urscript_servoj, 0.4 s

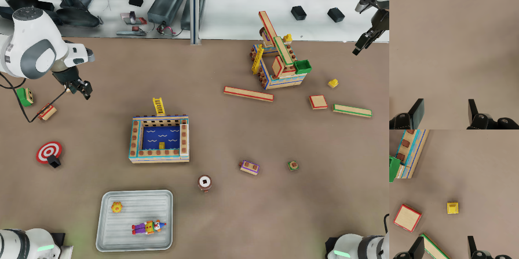R joints -10 39 1 -72 0 109 -45, 723 -639 221, -1 0 -100, 60 -80 -1, 57. L joints 0 12 -11 -126 7 138 8, 544 440 145, 0 3 -100, -39 -92 -3, 58. Camera 11 -1 904, 45 0 -89, 2 -100 1
servoj([-0.1743, 0.6733, 0.0109, -1.2620, 0.0066, 1.9064, -0.7927]) # right
rq_move(89) # right
servoj([-0.0050, 0.2178, -0.1893, -2.2048, 0.1219, 2.4061, 0.1383]) # left
rq_move(87) # left

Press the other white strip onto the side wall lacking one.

servoj([-0.1745, 0.6530, 0.0092, -1.3026, 0.0057, 1.9380, -0.7893]) # right
rq_move(87) # right
servoj([0.0347, 0.4712, -0.0649, -1.8492, 0.0529, 2.3163, -0.1995]) # left
rq_move(88) # left
